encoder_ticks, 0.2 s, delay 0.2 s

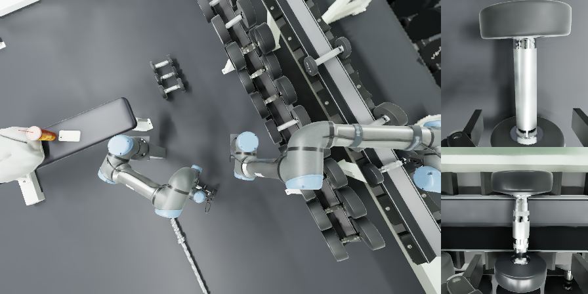R joints -186 -111 -55 -90 99 -32, -170 -1024 918, 12 -24 -96, -90 -44 -1, 88. L joints -205 -162 -108 0 90 3, -335 -47 138, 0 0 -100, -88 48 0, 87. Camera -127 -185 1708, 10 -1 -99, -3 -100 1
-73,787,1417,1018,3174,1679,88,-287,207,820,2045,3073,2077,87

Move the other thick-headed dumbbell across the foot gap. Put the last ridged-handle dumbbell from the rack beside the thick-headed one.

-63,790,1307,1128,3169,1703,88,-292,111,899,2061,3073,2065,85
